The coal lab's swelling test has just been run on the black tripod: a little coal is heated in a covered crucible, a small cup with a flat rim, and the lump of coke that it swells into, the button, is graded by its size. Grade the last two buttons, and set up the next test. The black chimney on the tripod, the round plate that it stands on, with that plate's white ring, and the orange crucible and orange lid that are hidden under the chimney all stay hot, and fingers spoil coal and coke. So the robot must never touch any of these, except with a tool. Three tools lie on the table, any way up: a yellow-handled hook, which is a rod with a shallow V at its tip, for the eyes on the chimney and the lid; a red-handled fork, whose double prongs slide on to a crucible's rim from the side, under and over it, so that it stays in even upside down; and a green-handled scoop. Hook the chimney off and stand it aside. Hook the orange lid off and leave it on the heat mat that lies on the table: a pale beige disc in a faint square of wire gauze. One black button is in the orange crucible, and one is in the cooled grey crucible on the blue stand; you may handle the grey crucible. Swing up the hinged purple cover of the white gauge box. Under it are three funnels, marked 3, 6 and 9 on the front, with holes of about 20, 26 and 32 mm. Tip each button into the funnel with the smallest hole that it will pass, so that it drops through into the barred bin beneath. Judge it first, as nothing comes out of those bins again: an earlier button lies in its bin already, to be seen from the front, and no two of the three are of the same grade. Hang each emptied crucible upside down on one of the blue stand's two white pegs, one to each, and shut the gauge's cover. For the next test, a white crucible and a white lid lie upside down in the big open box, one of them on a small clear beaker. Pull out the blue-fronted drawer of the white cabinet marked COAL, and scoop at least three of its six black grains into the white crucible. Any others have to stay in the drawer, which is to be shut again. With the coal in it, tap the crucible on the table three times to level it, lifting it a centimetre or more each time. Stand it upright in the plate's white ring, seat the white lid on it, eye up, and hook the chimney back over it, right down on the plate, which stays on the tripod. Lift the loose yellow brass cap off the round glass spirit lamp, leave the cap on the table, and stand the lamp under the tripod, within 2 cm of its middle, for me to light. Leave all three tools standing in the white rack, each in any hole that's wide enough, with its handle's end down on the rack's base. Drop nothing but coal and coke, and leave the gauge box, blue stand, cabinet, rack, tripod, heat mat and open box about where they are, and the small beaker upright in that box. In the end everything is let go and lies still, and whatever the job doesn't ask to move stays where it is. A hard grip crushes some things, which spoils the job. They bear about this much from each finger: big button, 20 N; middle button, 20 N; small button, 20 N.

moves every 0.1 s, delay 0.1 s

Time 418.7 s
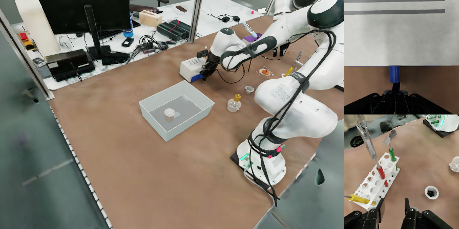C549 R669641496508579439401500488037e772536527 L565689492489598516582500557000e644561414

L495497502
L495497502
L495497502
L495497502
L495497502
L495497502
L495497502
L495497502
L495497502
L495497502
L495497502
L495497502
L495497502
L495497502
L495497502
L495497502
L495497502
L495497502
L495497502
L495497502
L495497502
L495497502
L495497502
R512507507505502501500 L500490496
R523514514511504501500 L504482491
R528515516512504501500 L505480489
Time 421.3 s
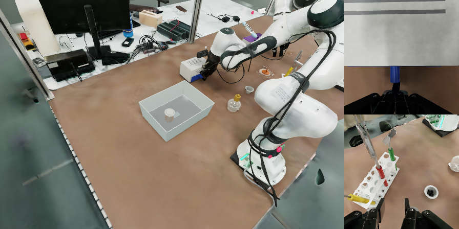C549 R669643497506580440401500490037e774535526 L565689492488598515582501557000e644561413

R538516520515505501500 L510468484
R543514524517505501500 L516460480
R541511523516505501500 L519461479502500498500
R543510527516505501500 L532470471499505494500
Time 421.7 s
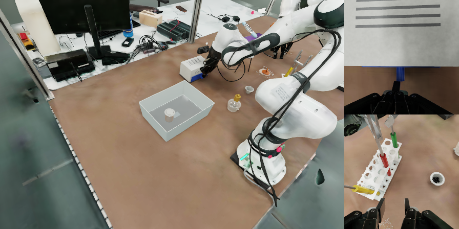C549 R676649501503586450400501495037e779533525 L563681492483597516582505558000e647559410

R543510530516505501500 L543481464495509491500
R540509530514504501500 L545489463493511490500
R538504536511504501500 L547499464491514490540
R535498541509503500500 L548508466490517490540
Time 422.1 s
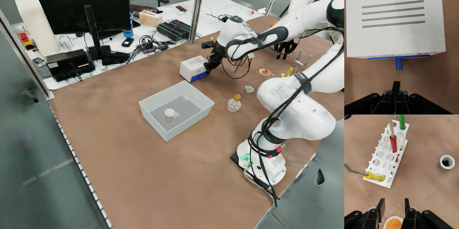C549 R686653509500593462400500500037e788529523 L569673488485598513586506551002e649553403

R530495540507503500500 L544512468491517490540
R522494530505502500500 L546515468490520490540
R516495518504501500500 L550517468489522489540
R511496510503500500500 L555518468488525489540
